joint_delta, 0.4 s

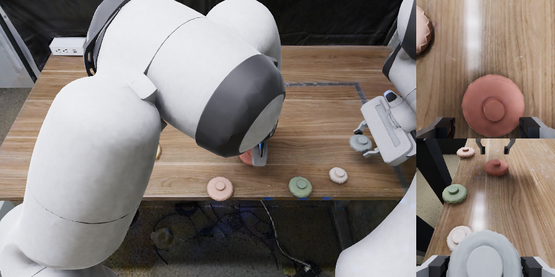R joints 7 23 -36 -134 52 119 -114, 411 -398 105, 0 57 -82, 100 0 0, 62. L joints -54 31 14 -125 -20 155 -67, 435 -94 64, 1 -3 -100, 100 -2 1, 58. Camera -98 54 781, 62 -1 -79, -2 -100 0

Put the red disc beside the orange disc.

R500500500500500500500459 L487511519525516473475499
